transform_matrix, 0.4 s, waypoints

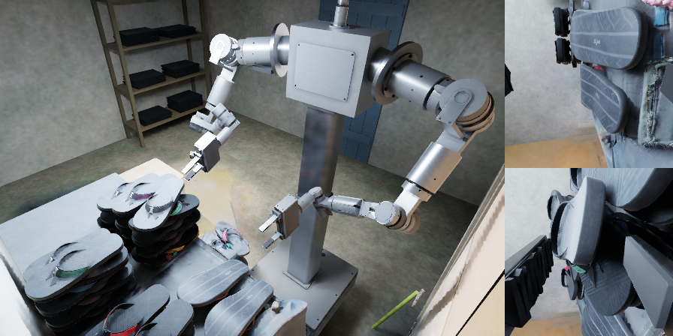R 521 -246 246, 94 6 -33, -30 -27 -92, 45. L 450 91 84, 98 -9 -17, -17 3 -98, 96. Camera 1061 580 928, -61 -55 -56, -67 74 0
right matrix: 0.145 -0.298 0.944 0.521 -0.961 -0.270 0.062 -0.246 0.236 -0.916 -0.325 0.246; gripper: 0.045
left matrix: -0.095 -0.171 0.981 0.450 -0.995 0.029 -0.091 0.091 -0.013 -0.985 -0.173 0.084; gripper: 0.096

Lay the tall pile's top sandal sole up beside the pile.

right matrix: 0.105 -0.180 0.978 0.532 -0.994 -0.045 0.099 -0.245 0.026 -0.983 -0.184 0.240; gripper: 0.044
left matrix: -0.095 -0.171 0.981 0.450 -0.995 0.030 -0.091 0.091 -0.014 -0.985 -0.173 0.084
